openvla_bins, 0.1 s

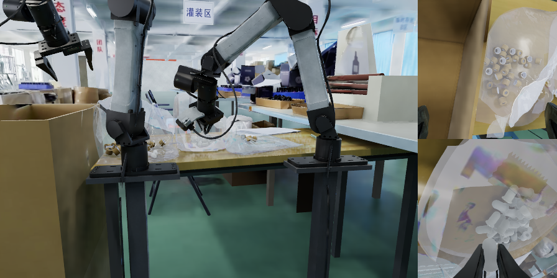R -13 -31 972, -5 71 70, -65 -56 52, 12. L -387 -194 821, 8 69 72, 90 -36 25, 97. Camera 220, 0 -98 -19

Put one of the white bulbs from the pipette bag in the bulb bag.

128 133 132 128 128 128 22 128 128 128 128 128 128 255
